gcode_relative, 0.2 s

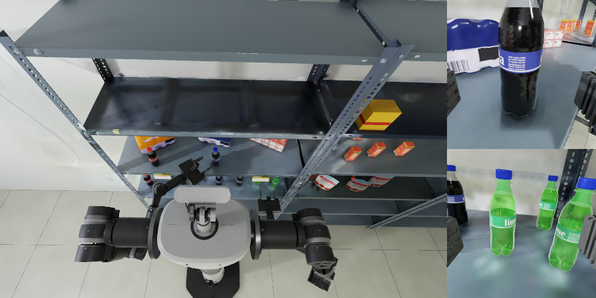R 402 -377 127, 100 2 -3, 2 -99 10, 80. L 432 38 462, 63 -77 -7, -77 -64 0, 79. Camera -181 -48 1503, 57 -1 -82, 1 -100 2

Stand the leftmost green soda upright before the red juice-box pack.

T1 G91 G1 X15.7 Y21.7 Z-32.4 A3.7 B1.9 C-4.1 S80.0
T2 G91 G1 X0.0 Y0.0 Z0.0 A0.0 B0.0 C0.0 S79.6
